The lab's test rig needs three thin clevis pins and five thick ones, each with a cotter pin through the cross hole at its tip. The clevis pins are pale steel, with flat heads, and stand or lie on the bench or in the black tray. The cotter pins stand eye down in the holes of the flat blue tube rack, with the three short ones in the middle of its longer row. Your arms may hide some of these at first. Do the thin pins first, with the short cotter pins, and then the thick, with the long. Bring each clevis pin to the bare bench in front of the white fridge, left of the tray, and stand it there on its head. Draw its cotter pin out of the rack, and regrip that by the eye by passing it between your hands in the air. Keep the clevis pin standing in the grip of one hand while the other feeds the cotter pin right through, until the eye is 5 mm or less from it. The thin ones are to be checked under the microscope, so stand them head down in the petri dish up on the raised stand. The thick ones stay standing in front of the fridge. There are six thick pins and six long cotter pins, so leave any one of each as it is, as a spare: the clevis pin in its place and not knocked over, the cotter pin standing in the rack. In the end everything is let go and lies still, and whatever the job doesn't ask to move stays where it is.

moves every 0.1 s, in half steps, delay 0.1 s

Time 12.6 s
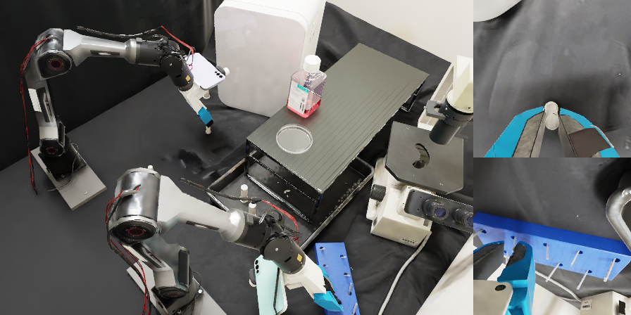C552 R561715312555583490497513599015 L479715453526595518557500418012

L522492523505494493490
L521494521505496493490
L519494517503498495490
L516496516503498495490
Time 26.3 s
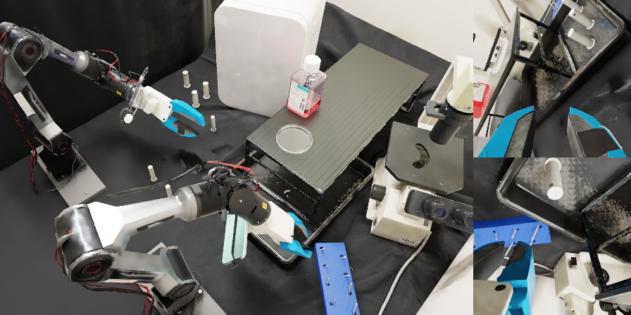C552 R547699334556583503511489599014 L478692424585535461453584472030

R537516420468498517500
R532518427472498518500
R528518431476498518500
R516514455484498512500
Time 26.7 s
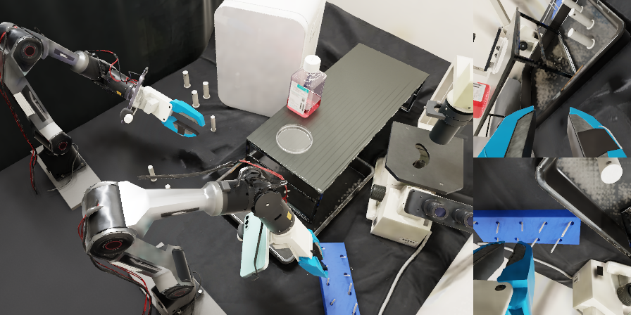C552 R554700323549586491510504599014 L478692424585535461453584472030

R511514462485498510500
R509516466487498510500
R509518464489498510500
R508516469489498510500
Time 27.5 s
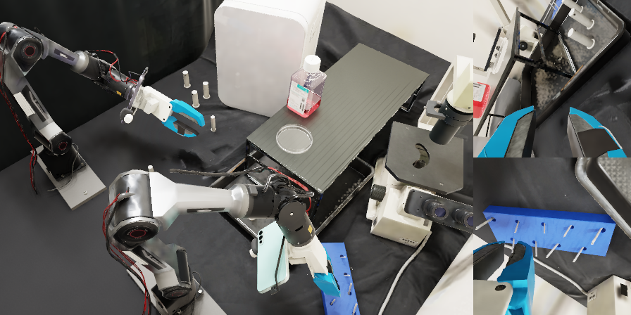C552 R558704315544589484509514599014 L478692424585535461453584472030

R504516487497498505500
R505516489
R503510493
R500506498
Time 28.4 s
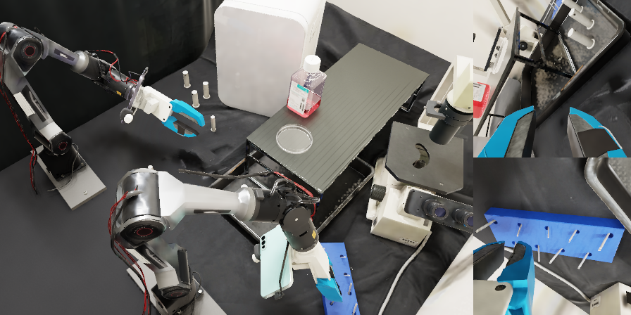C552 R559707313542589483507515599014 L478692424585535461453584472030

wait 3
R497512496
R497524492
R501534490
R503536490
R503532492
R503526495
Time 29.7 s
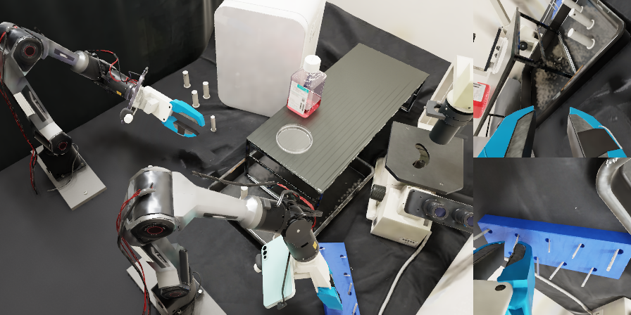C552 R561714311543589483506516599014 L478692424585535461453584472030

R503520495
R502514498
R498508498
R496506499
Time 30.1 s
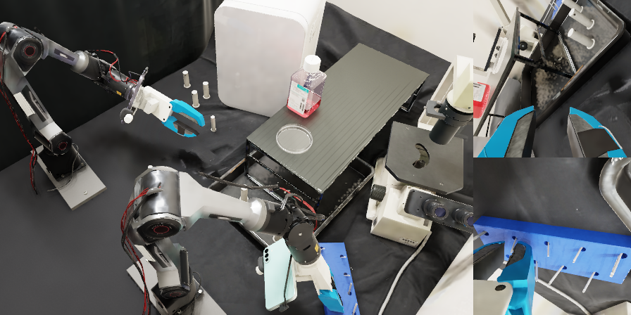C552 R562716311543589483506516599014 L478692424585535461453584472030

R494506499
R494506501
R496504501
R496502501
hold
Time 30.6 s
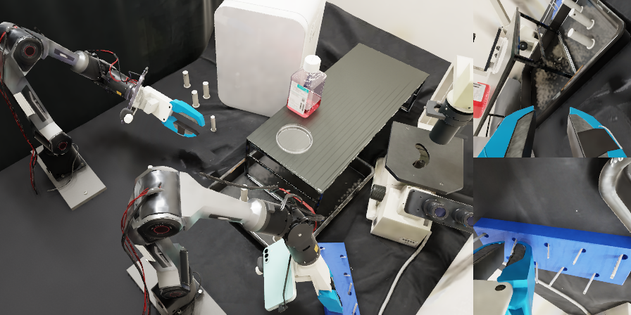C552 R561716311542589483507516599014 L478692424585535461453584472030

hold
hold
hold
hold
R500500502500500500486
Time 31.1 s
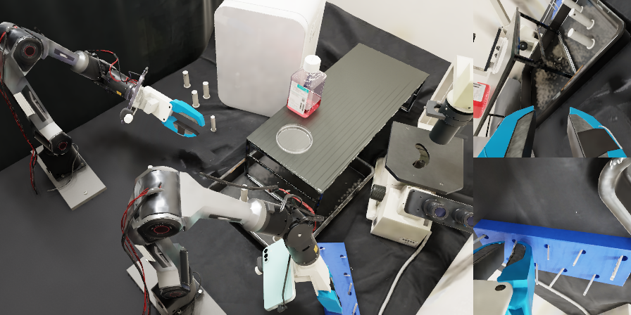C552 R561717310542589483507516599014 L478692424585535461453584472030

R501500504500500500486
hold
hold
hold
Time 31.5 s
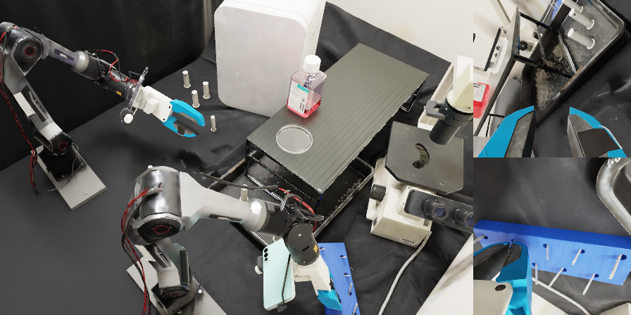C552 R561717311542589483508515599002 L478692424585535461453584472030

hold
R500492500
R502486500
R502478500
R502470500
R504458499
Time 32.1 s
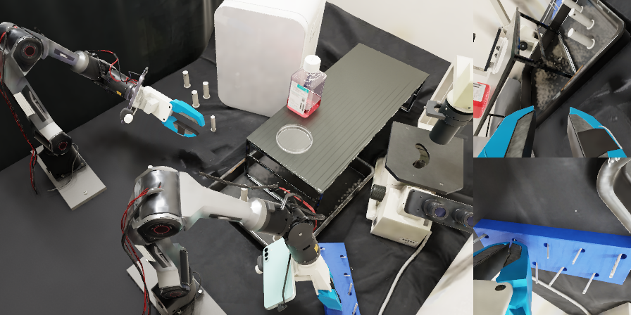C552 R561715311542589483508516598002 L478692424585535461453584472030

R504452499
R504446501
R504444501
R502446502
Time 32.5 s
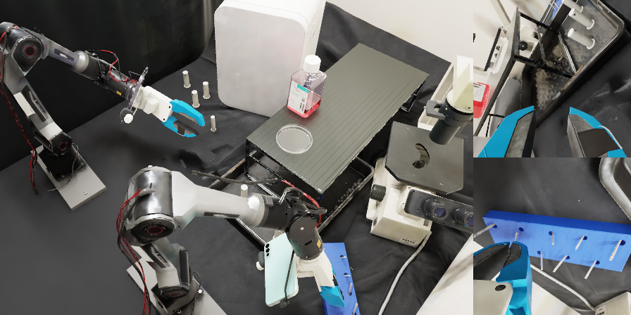C552 R561709310541589482507516598002 L478692424585535461453584472030

R500452502
R500466502
R500478502
R500486502
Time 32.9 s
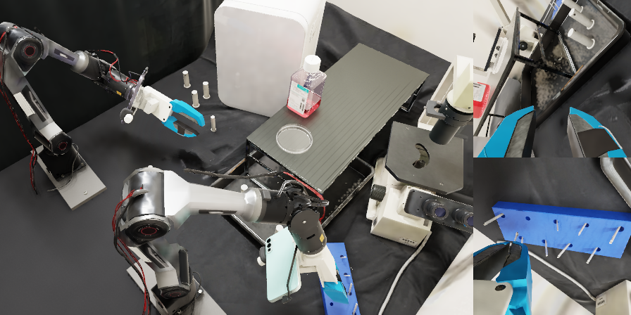C552 R561704310541589482507516598002 L478692424585535461453584472030

R502488502
R502488502
R503488504
R502490502
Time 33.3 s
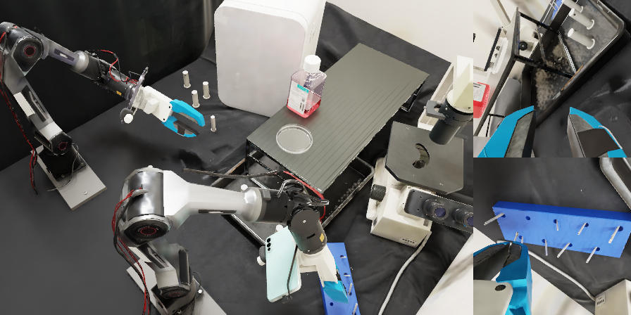C552 R562703311541589483507516598002 L478692424585535461453584472030

R502494500
hold
hold
hold
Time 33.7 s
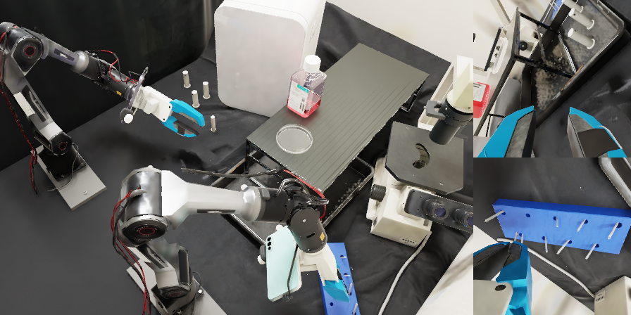C552 R562703311542589483507515599002 L478692424585535461453584472030

R494496513504502497499 L496500513500496502500
R488494526510504497499 L492500527499492504500
R476490546517508493499 L487498546497484507500
R466494561523512495499 L482498559497480510500
R456496573527512494499 L484498555499482510500
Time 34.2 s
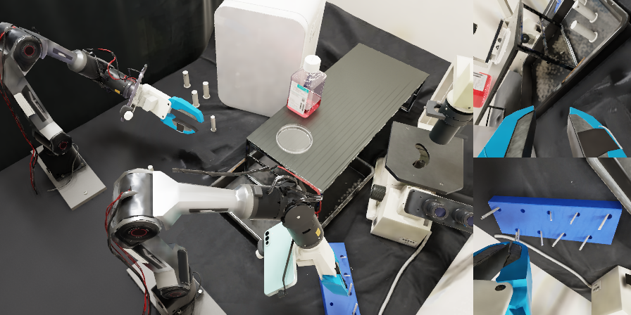C552 R560699316546588488510508599002 L476691430587535466454582467030

R451496578530512496499 L489500548501486508500
R454498571528512496499 L492500542503490506500
R454498571528510496499 L496498531505492503500
R452498574528510496499 L499498520505496503500
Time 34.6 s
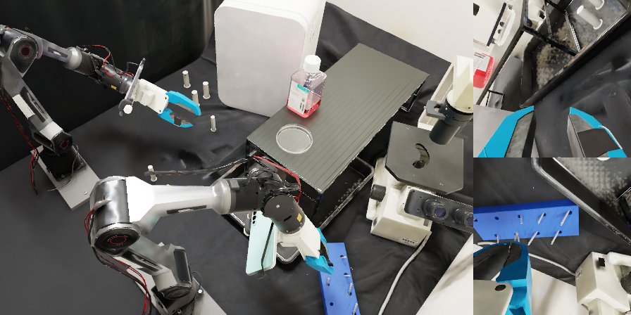C552 R553696328549587499516492598002 L474692435588538470453580463030

R451496578530508496499 L500498514
R465500554522506497499 L500500512
R465500554522504497499 L502500512
R463500564524504497499 L502498512
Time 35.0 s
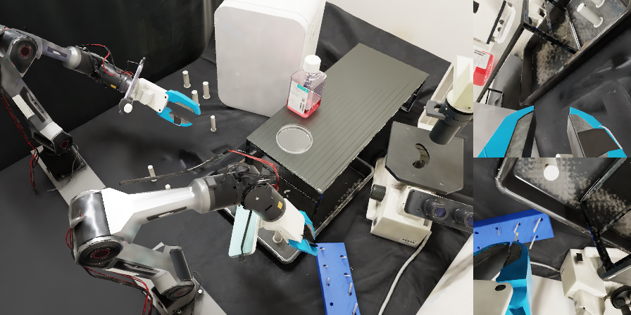C552 R547695337552585508519479596002 L474692436588538471453580463030

R457496577529504494499 L501498510
R470500557522504497499 L501500506
R470500555524502497499
R464498562524500497499
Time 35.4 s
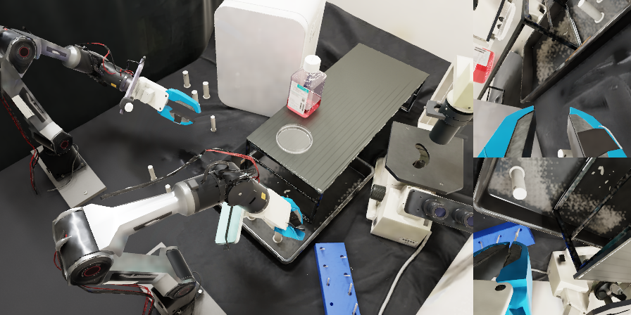C552 R541694347554582518520467592002 L474691437588539472452580464030

R456496573530498498499
R468500555522500499499
R467500553522500499499
R461500562526498500499
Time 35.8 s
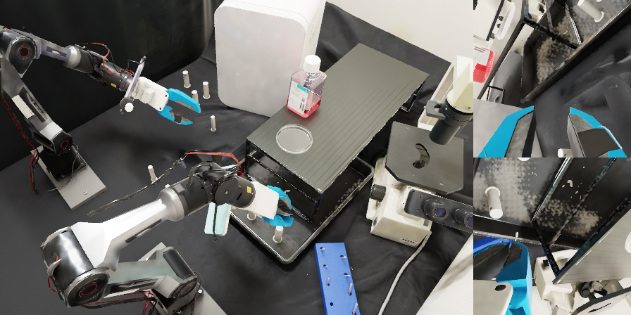C552 R534693357555578530519454586002 L474692437588539472452580464030

R456498571530496500499
R469500551520498499499
R469500551520496501499
R462500558525496502499
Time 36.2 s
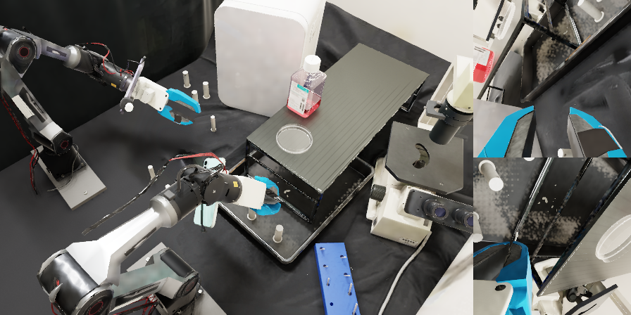C552 R528692366554574541518442580002 L474692437588539472452580464030

R452500570529494504499
R465502554521496503499
R465500554521496505499
R460500558523494507499
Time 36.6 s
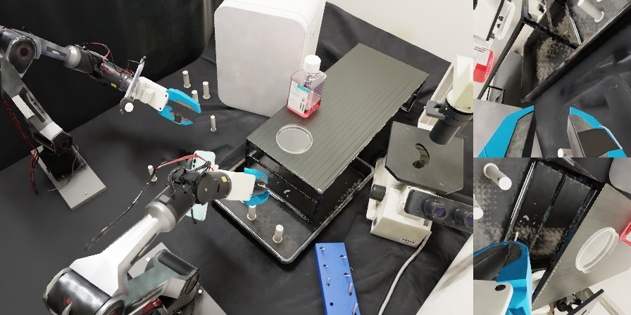C552 R521692375551569551519433572002 L474692437588539472452580464030

R448502570528492510499
R463504550521494507499
R461502552522494509499
R456504559522492511499
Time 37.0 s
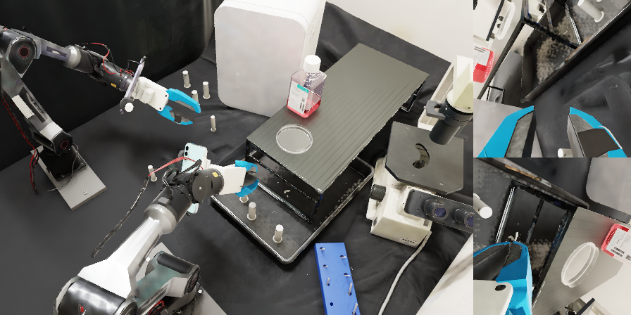C552 R515692384547564561521425562002 L474692437588539472452580464030

R445504569524490513499
R442506575525488517499
R440508575525488521499
R441510569523488519499
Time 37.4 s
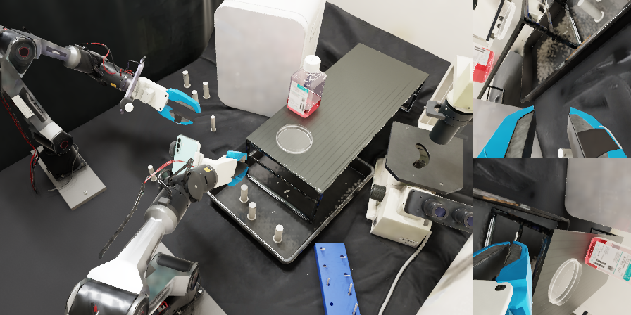C552 R507690396539557573524418551002 L474692437588539472452580464030

R439510569524486523499
R436506574526484523499
R444508563521484519499
R444506561520480523499
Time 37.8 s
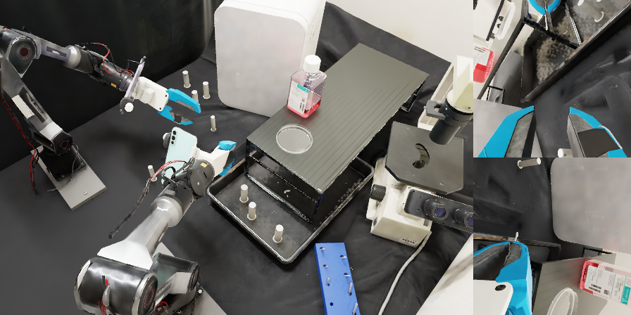C552 R498691407527550582530414542002 L474692437588539472452580464030

R446506562520476525499
R446508558520470529499
R443508553518462530499
R444510547515460532499
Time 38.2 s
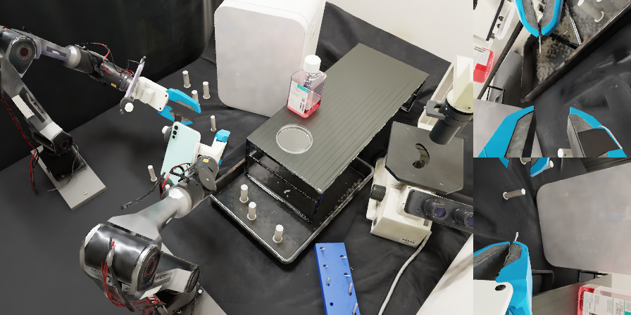C552 R493691417511542590537414535002 L474692437588539472452580464030

R447508542511460533499
R451504541509462533499
R455504539509464531499
R465504525505474521499
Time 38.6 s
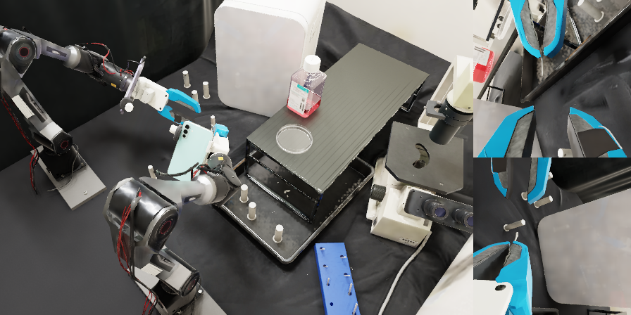C552 R488692425486536592544419538002 L474692437588539472452580464030

R471506520503480518499
R474508518502484516499
R477510520502484516499
R480508513502488512499
